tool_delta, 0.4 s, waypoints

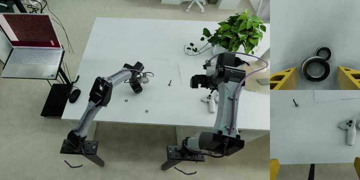R 360 621 447, 4 88 47, 100 -1 -6, 94. L 24 921 622, 22 97 10, 42 0 -91, 51. Camera 935, 1 83 55, 100 -1 0

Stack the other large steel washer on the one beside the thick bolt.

L502499504500501500501
